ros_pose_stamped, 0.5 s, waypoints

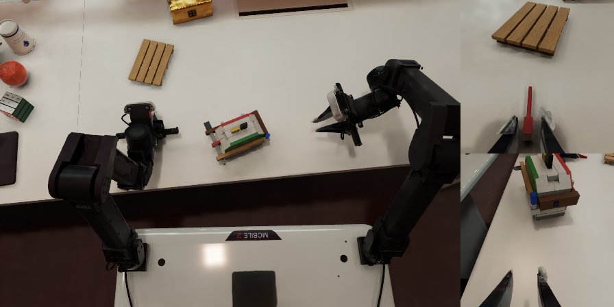R 316 -185 95, -15 84 -52, 98 18 0, 21. L 390 283 13, 88 5 -47, 6 -100 1, 22. Camera -36 55 902, 33 0 -95, -3 -100 -1
right_pose: {position: {x: 0.3161, y: -0.1853, z: 0.0949}, orientation: {x: -0.560, y: -0.670, z: -0.313, w: 0.374}}
right_gripper: {position: 0.0205}
left_pose: {position: {x: 0.3896, y: 0.2830, z: 0.0130}, orientation: {x: -0.856, y: -0.030, z: -0.516, w: 0.012}}
left_gripper: {position: 0.0222}

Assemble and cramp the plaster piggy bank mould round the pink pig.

right_pose: {position: {x: 0.3161, y: -0.1852, z: 0.0946}, orientation: {x: -0.560, y: -0.669, z: -0.313, w: 0.375}}
right_gripper: {position: 0.0217}
left_pose: {position: {x: 0.3889, y: 0.2834, z: 0.0122}, orientation: {x: -0.857, y: -0.029, z: -0.514, w: 0.012}}
left_gripper: {position: 0.0000}
